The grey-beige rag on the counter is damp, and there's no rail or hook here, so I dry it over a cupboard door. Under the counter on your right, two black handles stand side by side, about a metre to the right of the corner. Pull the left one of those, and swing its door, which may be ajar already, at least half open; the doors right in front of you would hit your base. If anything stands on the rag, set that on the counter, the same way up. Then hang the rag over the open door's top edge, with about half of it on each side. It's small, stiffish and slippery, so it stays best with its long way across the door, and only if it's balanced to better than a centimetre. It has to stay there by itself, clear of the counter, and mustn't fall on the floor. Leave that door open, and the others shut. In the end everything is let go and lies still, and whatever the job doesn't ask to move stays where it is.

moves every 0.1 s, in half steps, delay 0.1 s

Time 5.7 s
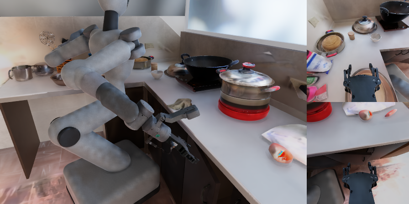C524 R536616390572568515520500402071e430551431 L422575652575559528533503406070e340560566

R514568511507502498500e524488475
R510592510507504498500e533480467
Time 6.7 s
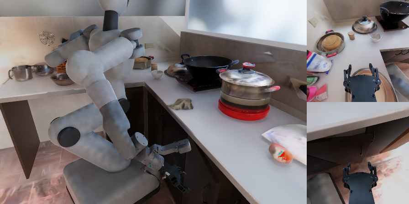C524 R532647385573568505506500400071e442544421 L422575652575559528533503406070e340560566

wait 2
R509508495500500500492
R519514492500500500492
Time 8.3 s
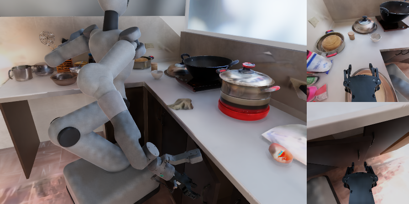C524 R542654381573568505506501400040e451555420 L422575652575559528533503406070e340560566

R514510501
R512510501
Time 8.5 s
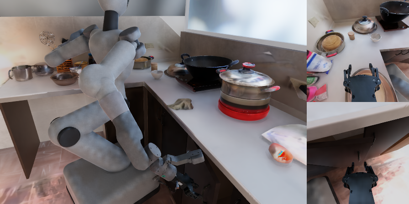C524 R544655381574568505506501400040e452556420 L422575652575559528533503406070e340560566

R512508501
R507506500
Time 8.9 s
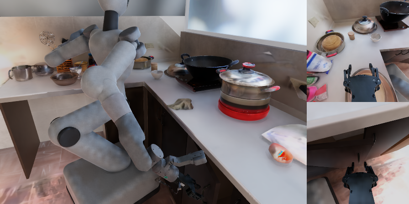C524 R546656381574568505506501400040e454557420 L422575652575559528533503406070e340560566

R509506502
R506506502
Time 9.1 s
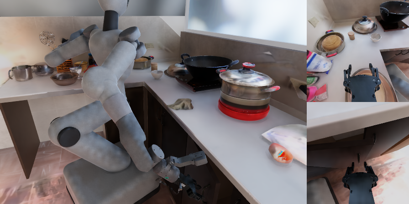C524 R546657381574568505506501400040e454558420 L422575652575559528533503406070e340560566

R506506502
R506506502
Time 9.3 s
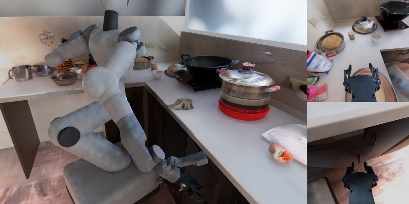C524 R547657381574568505506501400040e455558420 L422575652575559528533503406070e340560566

R507504500
R506504499
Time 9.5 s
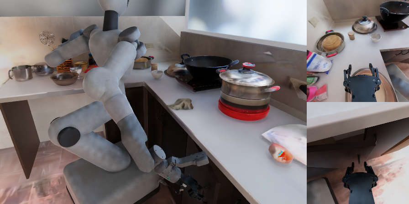C524 R548658381574568505506501400040e456559420 L422575652575559528533503406070e340560566

R504504501
R506506502
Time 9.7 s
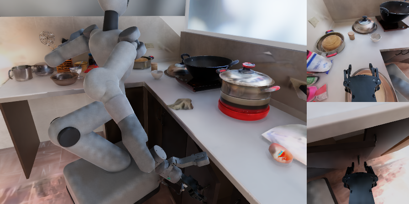C524 R548658381574568505506501400040e456559420 L422575652575559528533503406070e340560566

R506506502
R506504502
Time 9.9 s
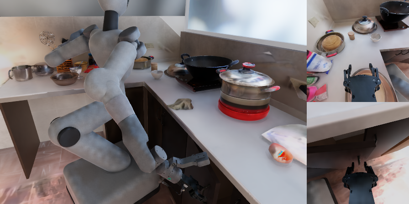C524 R549658382574568505506501400040e456559420 L422575652575559528533503406070e340560566

R504504501
R504506501
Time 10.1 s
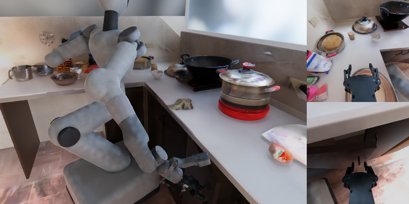C524 R549658382574568505506501400040e457560420 L422575652575559528533503406070e340560566

R504504501
R502502501499500502460
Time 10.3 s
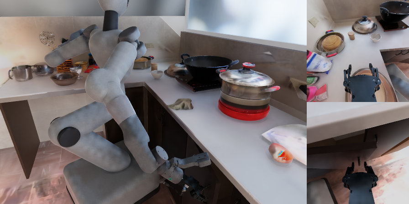C524 R550659382573568505506501400040e457560420 L422575652575559528533503406070e340560566

R500502500499500502460
R500502503500498500473
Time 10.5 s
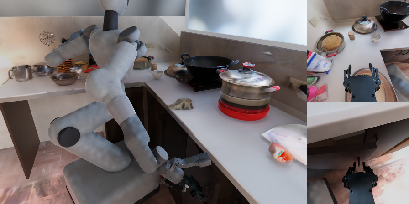C524 R550659381573568504506500400018e457560420 L422575652575559528533503406070e340560566

R502502501500498500493
R502502501500500500493
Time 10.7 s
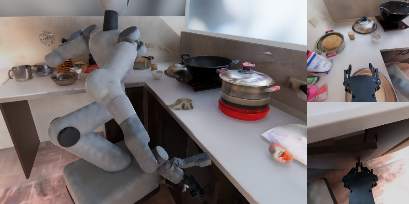C524 R550659382573568505506500400008e457560420 L422575652575559528533503406070e340560566

R499502502500500500493
hold
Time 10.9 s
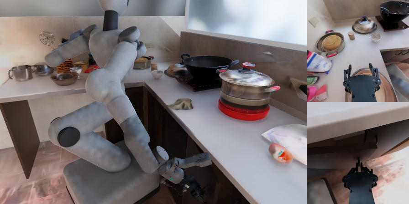C524 R550659382573568505506500400008e458560420 L422575652575559528533503406070e340560566

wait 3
R487502500502502501493
R474502500500504503493
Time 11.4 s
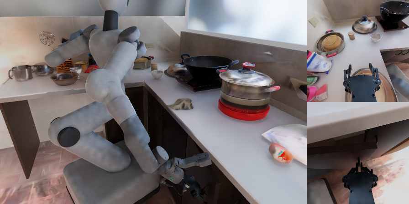C524 R550659382574568504506500400008e457560420 L422575652575559528533503406070e340560566

R466502502500506503493
R466502502500504503493
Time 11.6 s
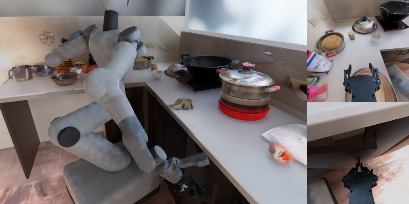C524 R547659381573568503504500400008e455559420 L422575652575559528533503406070e340560566

R468500503501504506493
R468500503501504506493
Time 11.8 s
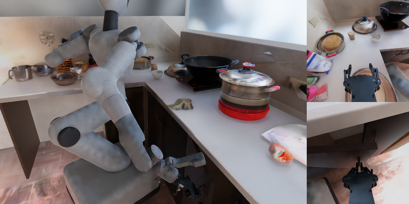C524 R544659381573569502502500400008e453558421 L422575652575559528533503406070e340560566

R473500502
R475500503500504503493
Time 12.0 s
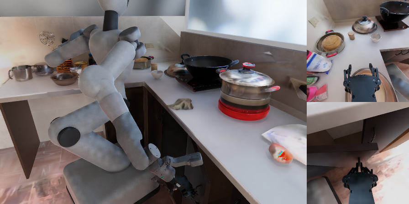C524 R541659381572570501501500400008e451557421 L422575652575559528533503406070e340560566

R471502505500506503493
R467502507
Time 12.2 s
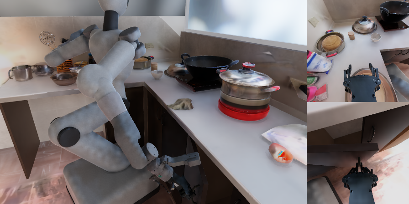C524 R539659382571570499499500400008e449556421 L422575652575559528533503406070e340560566

R467500507500504503493
R467502507
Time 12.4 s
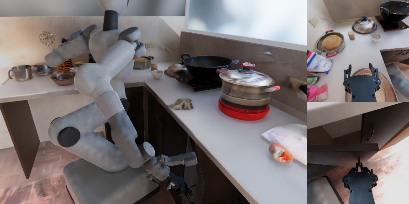C524 R536659382571570498497500400008e446555422 L422575652575559528533503406070e340560566

R468502508500504503493
R475502506
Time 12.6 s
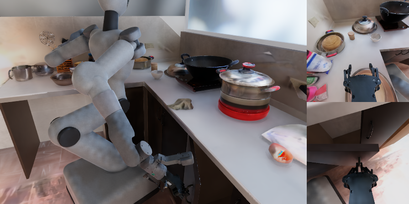C524 R532659382571571496495500400008e444554423 L422575652575559528533503406070e340560566

R473502509501502506493
R470502510501504506493
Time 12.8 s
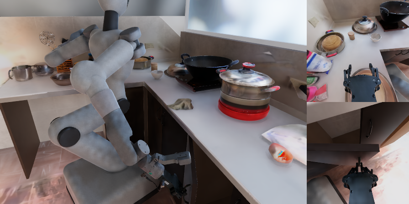C524 R531659383570571496494500400009e442554423 L422575652575559528533503406070e340560566

R466502512e471496515
R467502513502504504492e471500518
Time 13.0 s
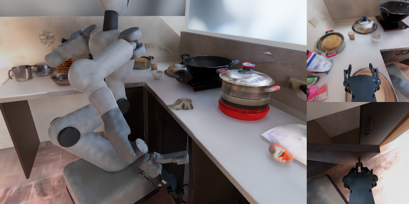C524 R528659383569572495493500400009e440553424 L422575652575559528533503406070e340560566

R470502512502506504492
R470502512
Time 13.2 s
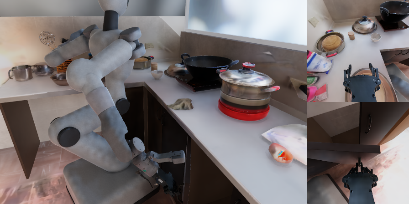C524 R525659384568573493490500400009e437553426 L422575652575559528533503406070e340560566

R474502510500502503492
R473502512500502503492
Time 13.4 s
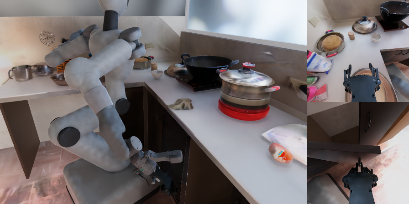C524 R522659385568573492489500401009e435552427 L422575652575559528533503406070e340560566

R472502514502504504492
R471502515e475498519
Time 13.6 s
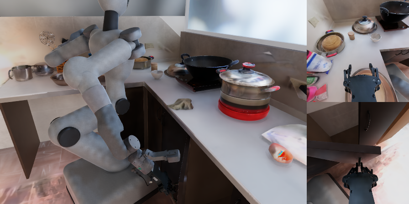C524 R519659386567574491487500401009e433551429 L422575652575559528533503406070e340560566

R469502517502504504492e474498520
R472502516500506503492
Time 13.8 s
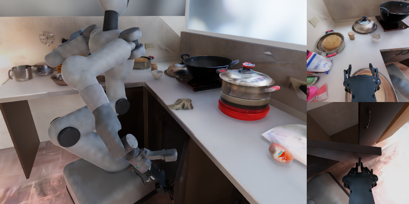C524 R517659386566574491486500401010e431551430 L422575652575559528533503406070e340560566

R472502516500504503492
R476502515
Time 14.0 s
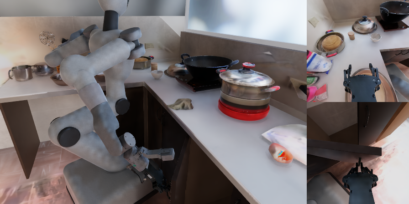C524 R514659388566574489484500401010e429551432 L422575652575559528533503406070e340560566

R475502516502502504491
R474502518502504504491
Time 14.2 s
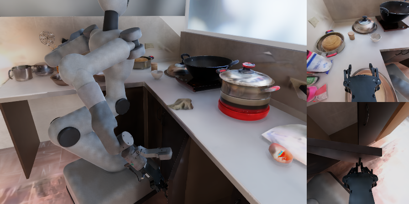C524 R512659389565575488483500402010e427550433 L422575652575559528533503406070e340560566

R471502521502504504491
R471502521502504504491
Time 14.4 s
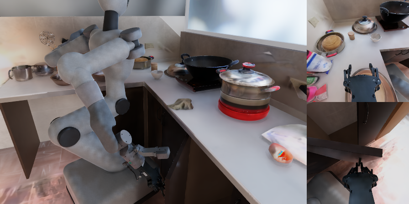C524 R509659390564576487481500402010e426549434 L422575652575559528533503406070e340560566

R471502521
R473502522502502504491
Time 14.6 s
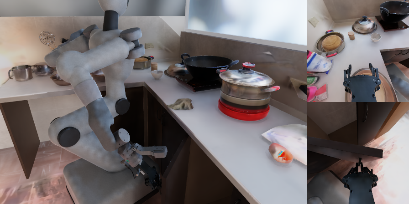C524 R507659391563576486479500402010e424548436 L422575652575559528533503406070e340560566

R478504519
R489504511500500503515
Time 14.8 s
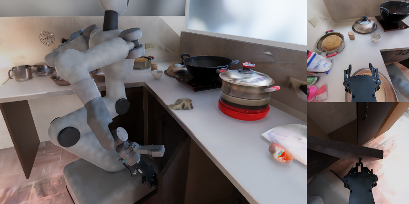C524 R504659393563577486478500402011e422547437 L422575652575559528533503406070e340560566

R497504508500500503515e502492494
R498502506502500501513e503492492
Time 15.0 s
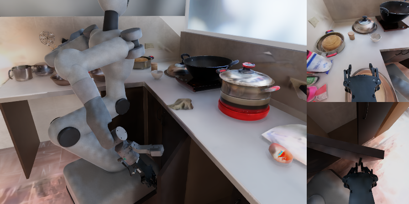C524 R503660394562577486478500403017e422546437 L422575652575559528533503406070e340560566

R502494497
R504494495
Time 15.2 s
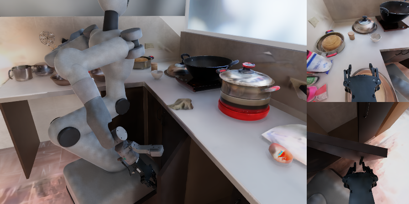C524 R503660395561578487478501402024e422546437 L422575652575559528533503406070e340560566

R504496495
R504496495
R493490500
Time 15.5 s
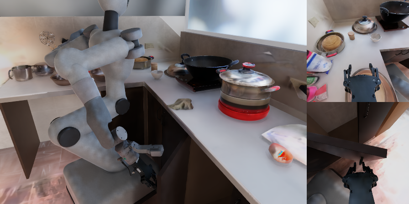C524 R503660394561578487478501402025e422546436 L422575652575559528533503406070e340560566

R483484502
R476482505503498500500
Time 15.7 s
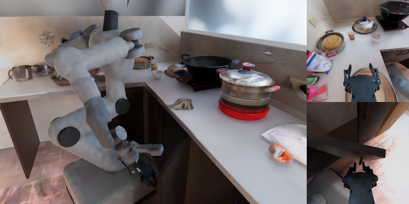C524 R502659394562578487478500402025e422545437 L422575652575559528533503406070e340560566

R475482506
R479486501
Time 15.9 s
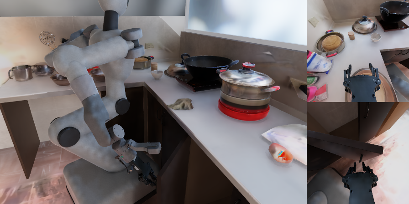C524 R500657395562578488479502402025e421543437 L422575652575559528533503406070e340560566

R489480501504496498500
R496474502510492497500
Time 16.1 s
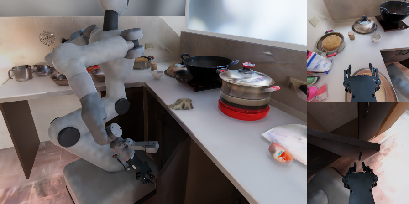C524 R498655396562578489480502402025e420541438 L422575652575559528533503406070e340560566

R496470495510492497500e507474485
R496470495507490498500
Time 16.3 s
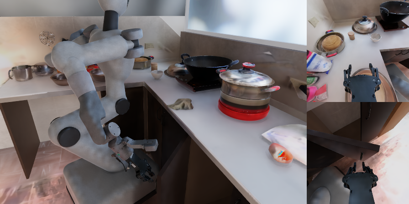C524 R498652396564577494483507402025e420539437 L422575652575559528533503406070e340560566

R497472498508490499500
R498476496506494499500
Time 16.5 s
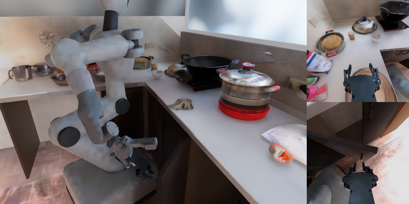C524 R498649396565576499487510401025e421537436 L422575652575559528533503406070e340560566

R496476495506494499500
R497474498508492499500
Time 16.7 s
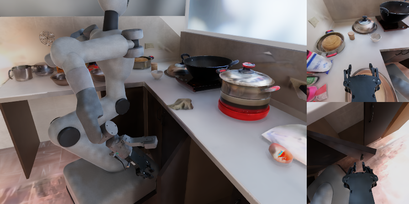C524 R498647396565576503489513401025e421535435 L422575652575559528533503406070e340560566

R498472493508490499500e498502503
R498470496508490499500e495506506
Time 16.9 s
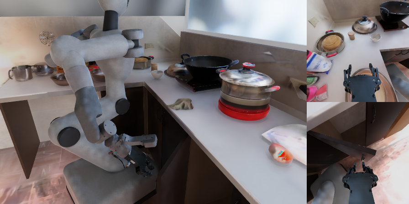C524 R498644397565575508493516402025e422534435 L422575652575559528533503406070e340560566

R499470494508494496500
R498476496507494498500
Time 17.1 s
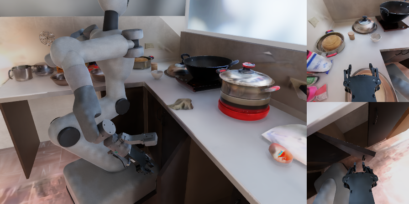C524 R498641397566574513497520402025e421534435 L422575652575559528533503406070e340560566

R498476496507494498500
R500474497508492499500e500508500
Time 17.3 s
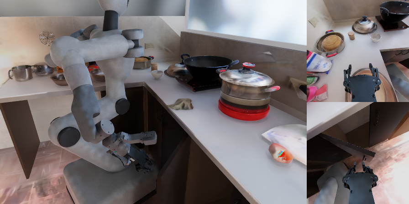C524 R498638397566573517499523403025e422534434 L422575652575559528533503406070e340560566

R498472496508490499500e499512502
R501476496507494498500
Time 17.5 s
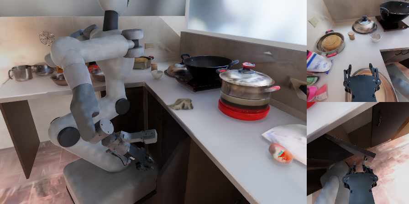C524 R498635397565572522503526403025e422534434 L422575652575559528533503406070e340560566

R499490494
R500496497
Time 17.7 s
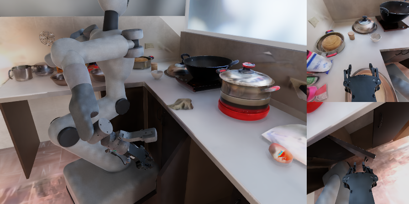C524 R498633397566572524505528404025e422535434 L422575652575559528533503406070e340560566

hold
hold
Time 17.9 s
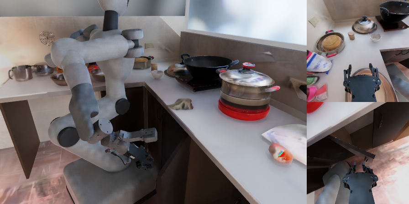C524 R498633396565572524505528404025e422535434 L422575652575559528533503406070e340560566

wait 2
R503490502500498500500
R506478505497494500500
R506472505496494502500
